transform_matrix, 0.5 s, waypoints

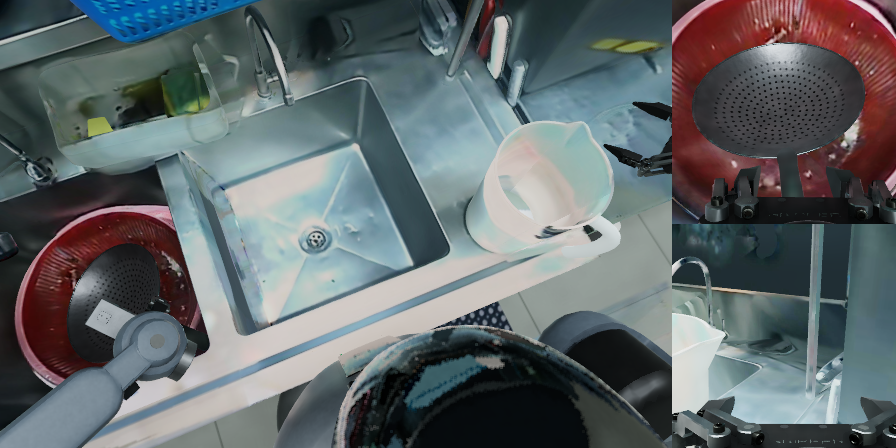R 301 -564 203, 84 47 -27, 49 -87 0, 103. L 336 359 -27, 35 30 -89, 66 -75 0, 57. Camera 111 38 882, 28 -11 -95, -37 -93 0
right matrix: 0.231 0.492 0.839 0.301 0.133 -0.871 0.474 -0.564 0.964 0.002 -0.267 0.203; gripper: 0.103
left matrix: 0.671 0.656 0.346 0.336 0.585 -0.754 0.298 0.359 0.456 0.003 -0.890 -0.027; gripper: 0.057

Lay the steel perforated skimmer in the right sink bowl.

left matrix: 0.611 0.732 0.300 0.340 0.657 -0.681 0.323 0.361 0.440 0.000 -0.898 -0.106; gripper: 0.058
